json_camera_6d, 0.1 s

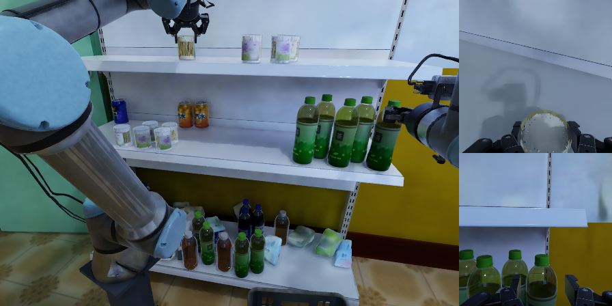R 425 -100 595, 29 -32 90, 96 11 -27, 56. L -145 -378 824, -17 27 95, 97 -10 20, 59. Camera 908, -1 -92 -40
{"right": {"position": [0.425, -0.100, 0.595], "rotation": [0.013, -0.941, -0.338, 0.956, 0.110, -0.271], "gripper": 0.056}, "left": {"position": [-0.145, -0.378, 0.824], "rotation": [-0.148, -0.957, 0.250, 0.975, -0.098, 0.201], "gripper": 0.059}}

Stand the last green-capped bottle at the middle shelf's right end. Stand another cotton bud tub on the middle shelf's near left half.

{"right": {"position": [0.425, -0.100, 0.595], "rotation": [0.013, -0.940, -0.340, 0.956, 0.111, -0.271], "gripper": 0.056}, "left": {"position": [-0.145, -0.389, 0.821], "rotation": [-0.147, -0.956, 0.252, 0.975, -0.097, 0.202], "gripper": 0.019}}
